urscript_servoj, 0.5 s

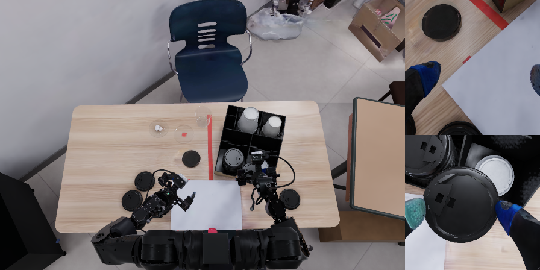R joints 1 26 -15 105 23 -16 -67, 297 -159 138, 50 5 -87, 9 -100 -1, 75. L joints -7 -55 53 97 -39 -3 11, 254 113 102, 52 -51 -68, -71 -71 -1, 93. Camera -20 46 1293, 38 0 -92, -1 -100 0
servoj([0.0138, 0.4578, -0.2583, 1.8365, 0.3966, -0.2784, -1.1620]) # right
rq_move(53) # right
servoj([-0.1172, -0.9612, 0.9296, 1.6898, -0.6780, -0.0514, 0.1897]) # left
rq_move(4) # left

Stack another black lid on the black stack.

servoj([0.2345, 0.3892, -0.3527, 1.7011, 0.3903, -0.2071, -1.2328]) # right
rq_move(89) # right
servoj([0.0524, -1.1348, 0.8715, 1.6107, -0.6709, -0.1680, -0.0761]) # left
rq_move(0) # left
